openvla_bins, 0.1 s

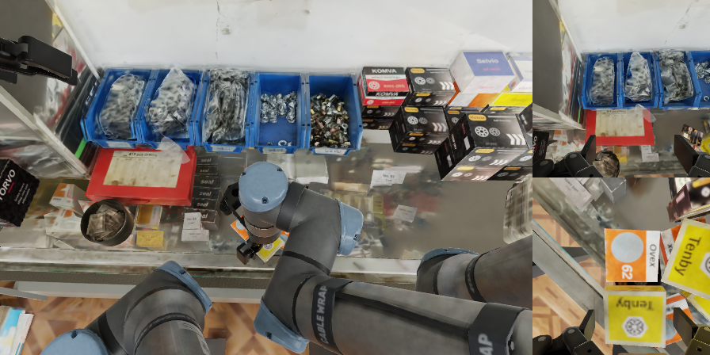R -3 158 713, 1 48 88, 70 -63 34, 87. L -318 -144 425, 5 -1 100, 100 5 -5, 88. Camera 734, -1 -48 -88

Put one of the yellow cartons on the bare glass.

128 127 128 128 128 128 133 128 128 128 128 128 128 255
